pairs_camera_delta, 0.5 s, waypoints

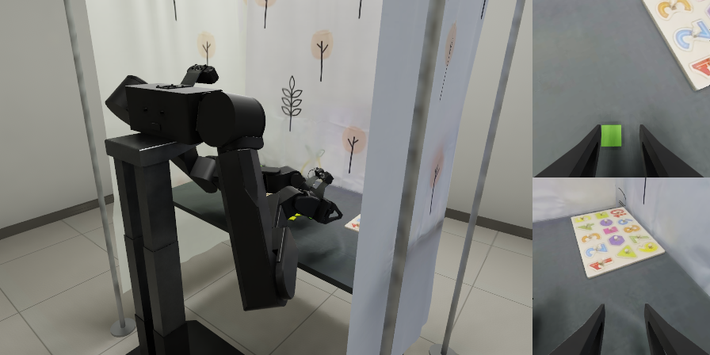R 209 108 1091, 79 28 54, 46 31 -83, 38. L 174 105 1292, 56 64 53, 46 30 -84, 37. Camera 589, 0 -94 -34

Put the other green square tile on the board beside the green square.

R: position x=+0 y=+0 z=+0 rotation rx=+0.0 ry=+0.0 rz=-0.1 grip=+1 | L: position x=-5 y=+2 z=+7 rotation rx=+0.3 ry=-0.4 rz=+0.2 grip=+1
